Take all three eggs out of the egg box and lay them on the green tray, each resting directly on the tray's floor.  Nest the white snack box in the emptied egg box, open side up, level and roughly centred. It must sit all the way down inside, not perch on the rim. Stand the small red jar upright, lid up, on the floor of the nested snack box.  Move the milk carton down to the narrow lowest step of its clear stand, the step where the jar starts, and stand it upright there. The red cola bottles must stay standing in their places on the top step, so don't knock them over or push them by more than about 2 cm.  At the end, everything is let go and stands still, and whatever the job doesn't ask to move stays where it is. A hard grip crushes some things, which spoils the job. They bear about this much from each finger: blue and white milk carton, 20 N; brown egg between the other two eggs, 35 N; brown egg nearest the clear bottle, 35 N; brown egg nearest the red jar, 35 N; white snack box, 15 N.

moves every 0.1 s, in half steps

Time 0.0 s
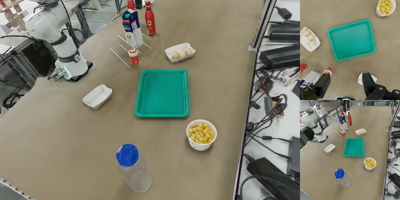C549 R485571426496600501468500405064e380516471

R511518514
R522538528501500502500
R531552539501502502500
R532550537501502502500
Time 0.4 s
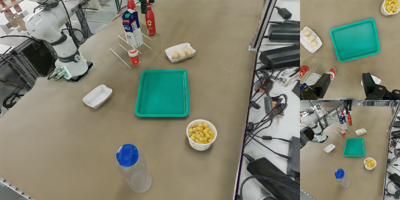C549 R490579432494600502468500405064e382516471

R529546536501502502500
R529546539
R530548538501502502500
R529548536501502502500
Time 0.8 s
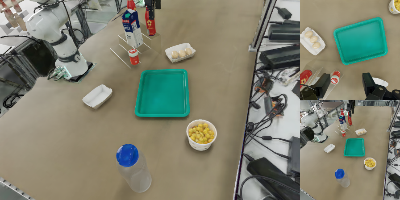C549 R496589439493600502467500406064e386517471

R530546538500502504500
R530548538
R532546537
R530546533501500502500
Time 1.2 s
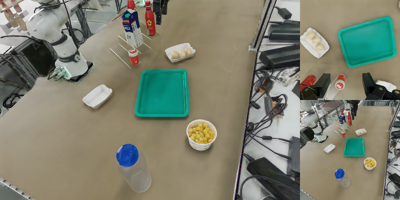C549 R502599447490599503466500406064e392519471

R529548536
R532548537501502502500
R530546538501502502500
R529544536
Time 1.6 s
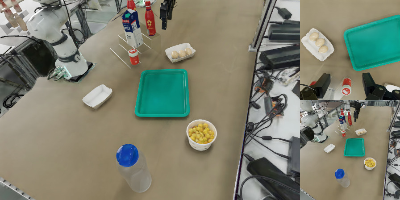C549 R508609455489599504466500406064e398522470

R531546535499502503500
R531546535
R532546537499502503500
R531546535501502502500
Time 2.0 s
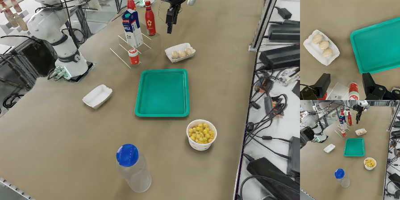C549 R514620463487599505465500406064e405526470

R531546535
R531546535501502502500
R530544538500502504500
R532546537
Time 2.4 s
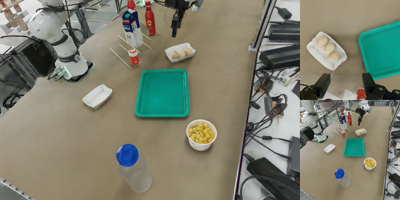C549 R520630471485599506464500407064e413532471

R531546535
R531546535501502502500
R531544535
R532546537502500503500
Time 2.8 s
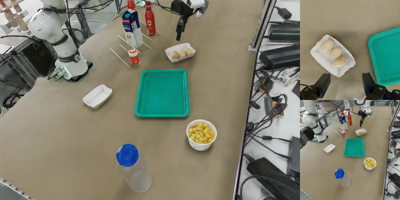C549 R526640478483598507463500407064e421539472

R530546538
R531546535499502503500
R519526519
R517522516
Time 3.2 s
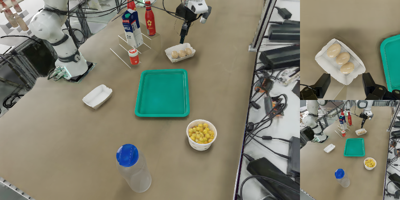C549 R531648484482598507463500407064e428547474

R512522516501500502500
R515532524
R511522514
R505512504
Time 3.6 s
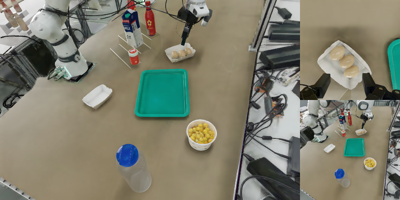C549 R533653488481598508463500407064e431551475

R497512499
R497522502
R499518503
R501512502
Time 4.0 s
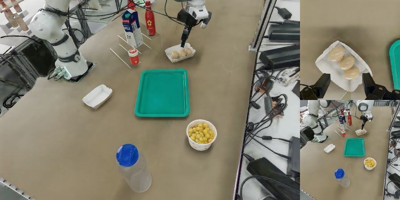C549 R532657488481598508463500407064e431551474

R499512503
R499516503
R498514501498502501500
R500506500
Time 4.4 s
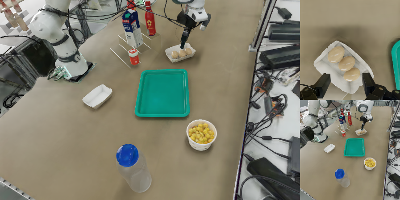C549 R532660488480598508462500407064e431552475

hold
hold
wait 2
R499520503500498500492
R497540507500496500492
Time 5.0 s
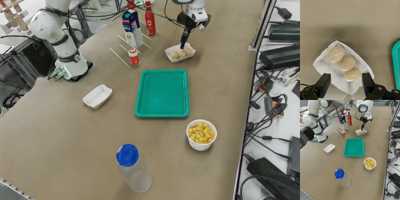C549 R531662489480598507463499407060e432553475

R495554508502496499494
R494546506502496499500
R497522502
R497518502
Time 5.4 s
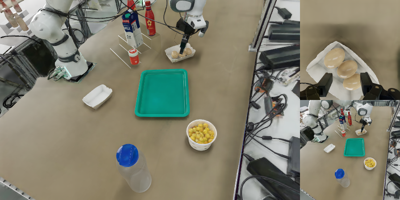C549 R530670490480598508465500406057e433555475

R497522502
R497528502
R498522501
R497510499
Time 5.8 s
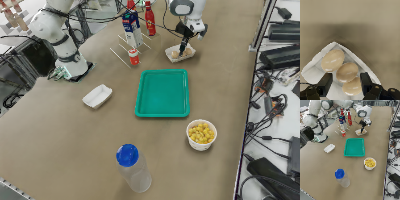C549 R530674490480598508465500406057e434556475

R497508499
R498512501
R498512501
R498510501
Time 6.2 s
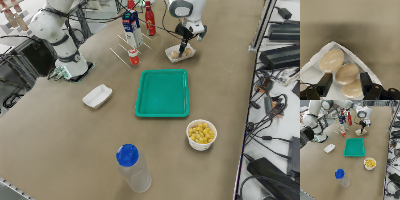C549 R529676490480598508465500406057e434557475

R500508500
R500504500499500498492
R500504500499500498492
R500502500499500498494
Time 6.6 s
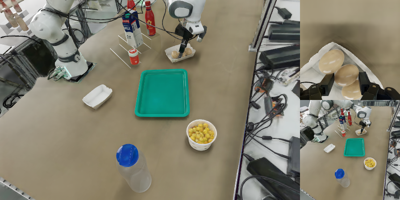C549 R529677490480598507465500406050e434557475

hold
hold
hold
hold
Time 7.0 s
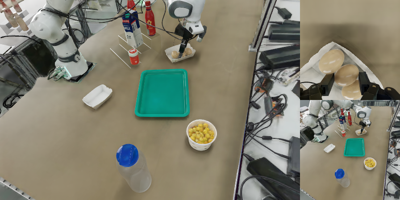C549 R529677490480598507465500406050e434556475

R500480500
R500460500
R498424501
R497404502
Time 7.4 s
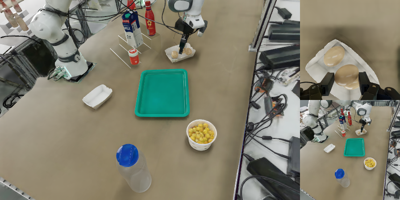C549 R529667490481598506465499406050e432553475

R497438502
R497482502
R499514503
R502506503
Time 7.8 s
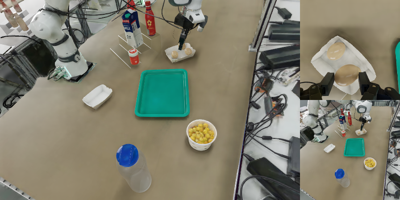C549 R529662490481598507465499406050e430550475

R503494501
R500496500
hold
hold
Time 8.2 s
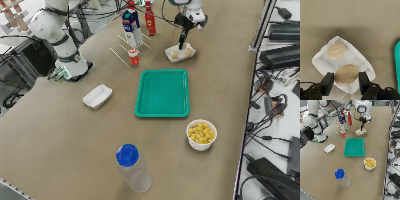C549 R529662490481598507465500406050e430550475

hold
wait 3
R492486484500502500500
R486474466500504500500
R478470445500508500500
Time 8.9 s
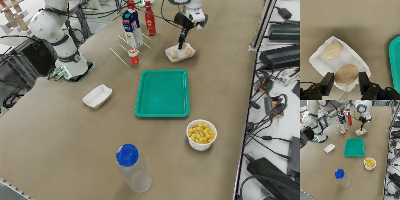C549 R528658486481598508463500407050e428547473

R475478440500508500500
R474490439500506500500
R476492439501508497500
R475496440501508497500
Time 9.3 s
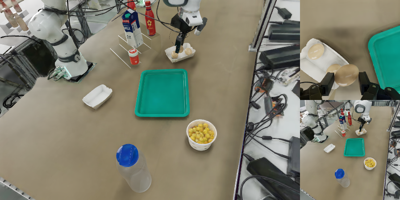C549 R523656472481598509457500410050e424542469

R474500439499508498500
R475506440500508500500
R476506439500508500500
R475510438501508497500
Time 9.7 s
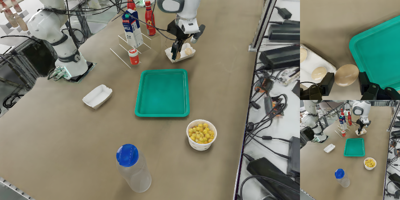C549 R518657459482598510452500412050e421540465

R476512439501506497500
R476518442499506498500
R477520441499508498500
R479526443499508498500
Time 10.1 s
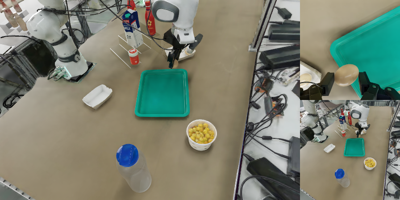C549 R513661447483598511447501415050e419539461

R478528445500508500500
R482532452499508498500
R488534462501506497500
R489530474
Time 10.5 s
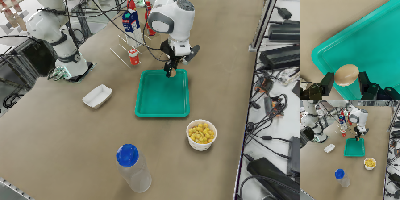C549 R509667437484598512443501418050e419540458

R494526487
R501524497
R501524502
R502520499
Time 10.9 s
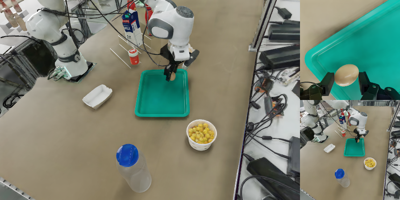C549 R509672437484598513443502418050e420542457

R501514497
R501514497
R501514497
R501510497497502499500
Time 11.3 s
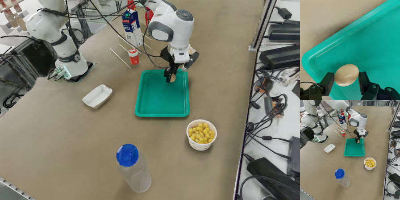C549 R509675437484598513443502418050e421543457

R501508497
R499508498
R498506497
R500502496
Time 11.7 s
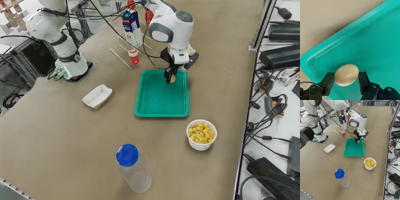C549 R509676437485598512442501418050e421543457

hold
hold
hold
hold
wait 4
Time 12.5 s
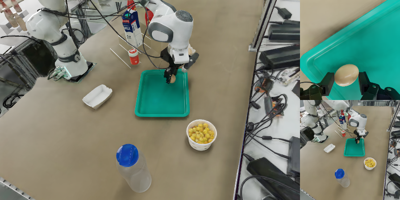C549 R509676436485598512442501418050e421543457

R500500500500500500515
R500498500500500500515
R500496500500500500513
R500494500501500502506
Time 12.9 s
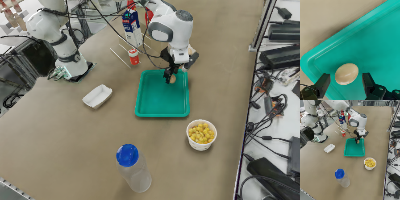C549 R509675436485598512442501418064e421543457

R502472499
R503450498
R512436516507504496500
R518440533512510493500
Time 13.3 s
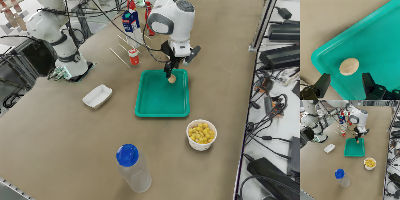C549 R511665438487598514440504420064e418540458

R526468552515512490500
R527486559514510492500
R530496564514510492500
R531492561514512492500
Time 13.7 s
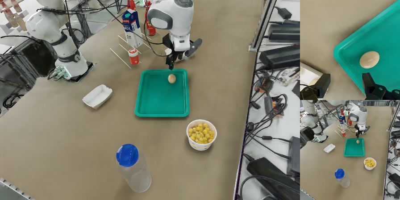C549 R517661450494597524434515426064e417538459

R530490559513512490500
R531490561513512490500
R529492562513510490500
R531490561514510489500
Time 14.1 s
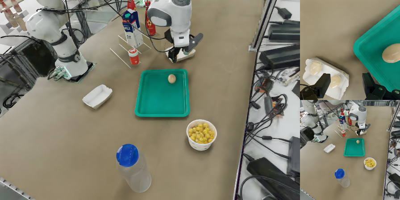C549 R523659462504594533430526433064e417537460

R530490559513512487500
R529490562511512488500
R529490562511510488500
R531490561513510490500
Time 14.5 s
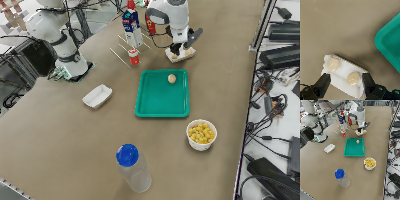C549 R529657475514591540428537442064e416536462

R517494534507506493500
R516498530506506494500
R518498533507508493500
R521498541509508492500
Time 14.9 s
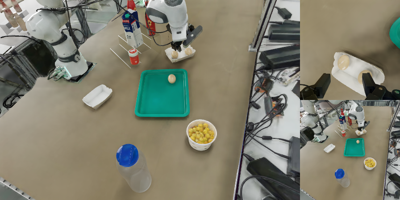C549 R533656483521588543426543448064e416536463

R512502523504504495500
R509510511
R508516509
R510518513
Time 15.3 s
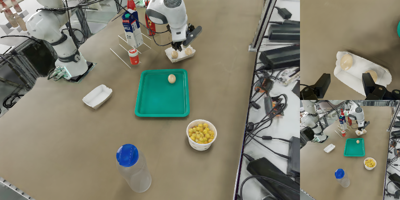C549 R534659485522587543426544449064e417537463

R509514511
R508510509503500498500
R507510507
R510512508
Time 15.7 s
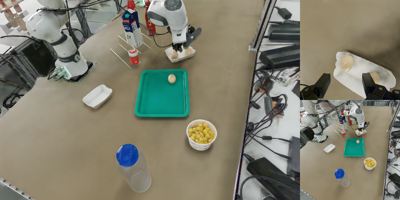C549 R535661487523587544426545449064e419538463

R510510508
R506504506
R504502502
hold
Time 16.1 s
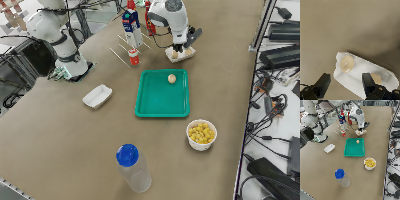C549 R536662488523587544427545449064e420540463

hold
R509520511502504499481
R513538520502508499481
R512536519500506500483
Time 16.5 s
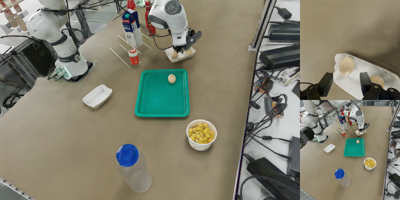C549 R537667490524587544425545452051e422542463

R511526514499502498490
R511514507
R508524509
R510524513500502500500
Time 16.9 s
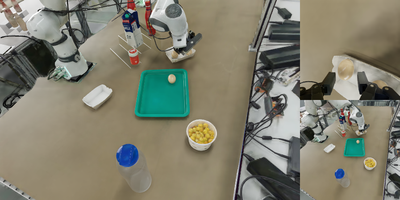C549 R538672492525587543425545452045e425544464

R509514511
R506506506
R504508502
R507510503
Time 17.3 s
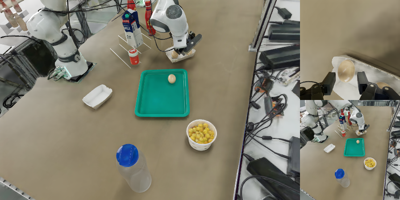C549 R539673493525587543425545453045e426546465

R506512506
R506510506
R505508504
R506506501502500499492
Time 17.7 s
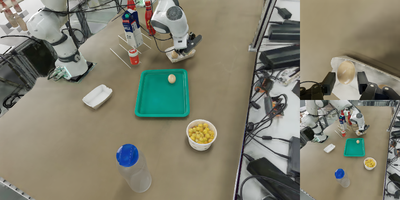C549 R539675494525587543425545453044e427547465

R504504502502500499492
R503502501500500500493
hold
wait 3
R500482500
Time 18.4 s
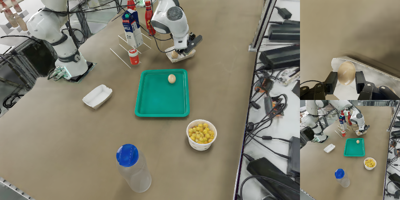C549 R540675494525587543425546453037e426547465

R500462500
R500422500
R497400502
R496436500
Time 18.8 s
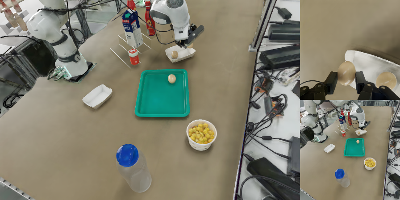C549 R540660494525587543425546453037e422541466

R496484500
R497516499
hold
R504490502
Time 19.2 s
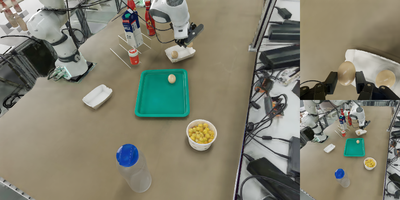C549 R540660494525587543425545452037e421540467

R498496501
hold
hold
hold
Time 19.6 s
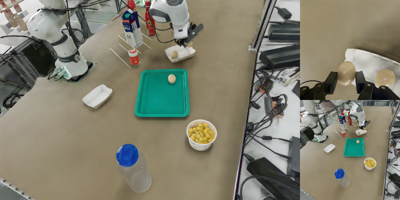C549 R540660494525587543424545453037e420539467

hold
R490486487501498502500
R476472473499496503500
R459468457499494506500
R452476452497494507500
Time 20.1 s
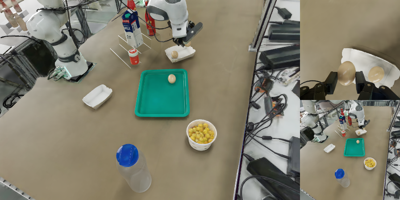C549 R535655488522587543425544450037e417536465

R450486453497494507500
R450486453497494507500
R445486457497494507500
R444490459497492507500
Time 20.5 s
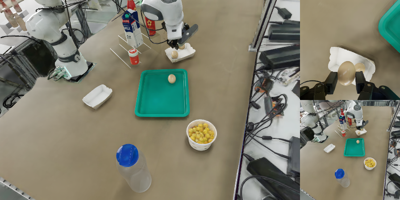C549 R524652479517589543425540446037e411531464

R441498461497492507500
R439498463495494508500
R436500465495494508500
R436502469497494507500
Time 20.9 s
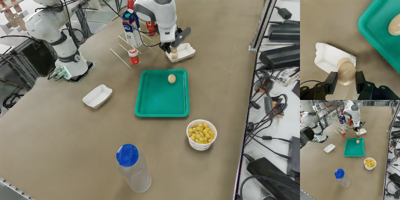C549 R512652472510590541426535442037e405527464

R438506465497494507500
R439508463496494505500
R443508462496494505500
R446510458497494507500
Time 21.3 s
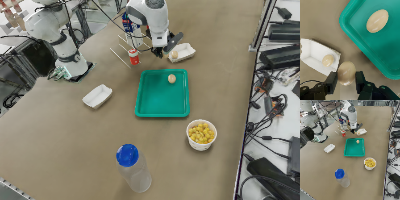C549 R501654464506592540428531438037e401525463

R452516450497494507500
R459518445497494507500
R466522446497494507500
R472524444495492508500
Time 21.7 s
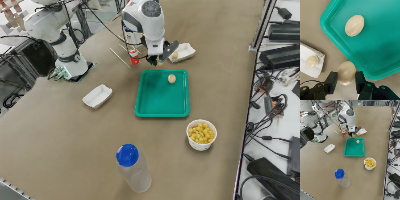C549 R493658453500593538429527435037e400525461

R479526440495492508500
R481526439497494507500
R485530446496494505500
R487530456496494505500
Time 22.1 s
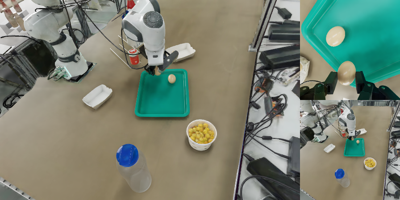C549 R489664441495593535431522431037e403528456

R491524470498496504500
R497524483
R497524492
R500524500
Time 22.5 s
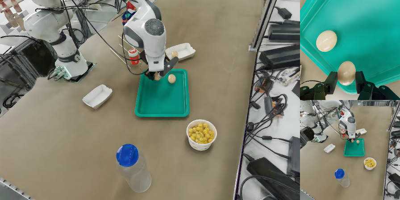C549 R488669438493593535432521430037e406531454

R501520502
R500514500
R499514498
R500516500
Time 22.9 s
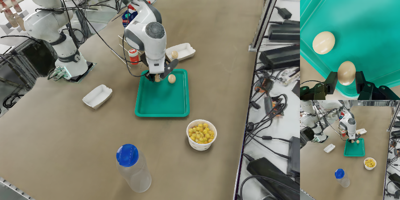C549 R488672438493594535432521430037e407532453

R500512500
R500508500
R500506500
R500504500
